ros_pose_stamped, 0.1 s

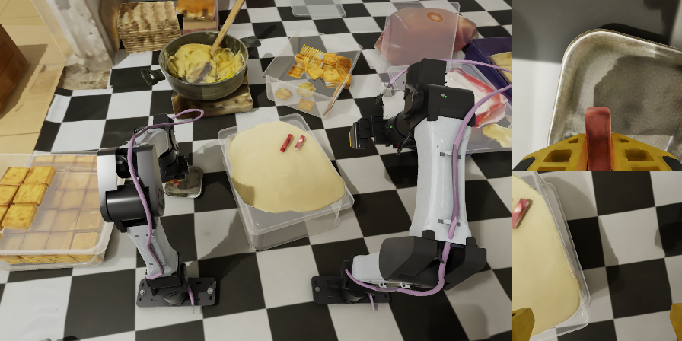R 276 -270 307, 46 0 -89, 1 -100 1, 94. L 335 273 46, 13 4 -99, 23 -97 -1, 15. Camera -171 39 842, 56 -2 -83, -2 -100 2
right_pose: {position: {x: 0.2757, y: -0.2704, z: 0.3066}, orientation: {x: 0.972, y: 0.007, z: 0.235, w: 0.002}}
right_gripper: {position: 0.0943}
left_pose: {position: {x: 0.3347, y: 0.2730, z: 0.0464}, orientation: {x: -0.991, y: -0.117, z: -0.067, w: 0.011}}
left_gripper: {position: 0.0146}

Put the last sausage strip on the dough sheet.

right_pose: {position: {x: 0.2757, y: -0.2704, z: 0.3068}, orientation: {x: 0.972, y: 0.007, z: 0.235, w: 0.002}}
right_gripper: {position: 0.0944}
left_pose: {position: {x: 0.3436, y: 0.2740, z: 0.0614}, orientation: {x: -0.989, y: -0.117, z: -0.094, w: 0.012}}
left_gripper: {position: 0.0119}
